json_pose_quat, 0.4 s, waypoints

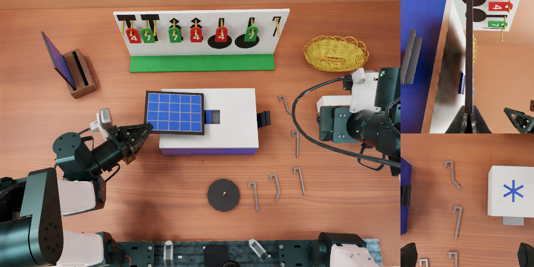R 279 -259 215, 50 2 -87, 3 -100 0, 81. L 298 161 116, 62 -76 -16, 11 -12 99, 5. Camera 56 26 795, 32 1 -95, -1 -100 -1
{"right": {"position": [0.279, -0.259, 0.215], "rotation": [0.005, -0.966, -0.013, -0.257], "gripper": 0.081}, "left": {"position": [0.298, 0.161, 0.116], "rotation": [0.610, 0.717, 0.258, 0.215], "gripper": 0.005}}

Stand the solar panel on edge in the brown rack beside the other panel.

{"right": {"rotation": [0.006, -0.966, -0.012, -0.257], "gripper": 0.080}, "left": {"position": [0.306, 0.198, 0.170], "rotation": [0.540, 0.762, 0.261, 0.243], "gripper": 0.000}}
